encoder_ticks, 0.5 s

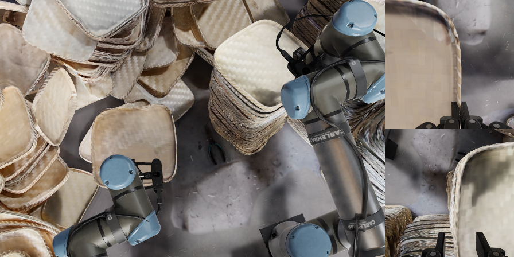R joints -89 -79 -88 -103 92 -109, 407 -368 600, 1 7 -100, 94 35 4, 38. L joints -85 -63 -123 -80 90 109, 324 158 435, 4 -1 -100, -97 23 -4, 5. Camera 116 53 1541, 27 -10 -96, -33 -94 0
1041,1150,1048,880,3098,807,38,1086,1327,649,1135,3075,3289,5

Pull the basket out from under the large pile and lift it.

1041,1150,1048,880,3098,807,38,1061,1303,822,987,3061,3525,0
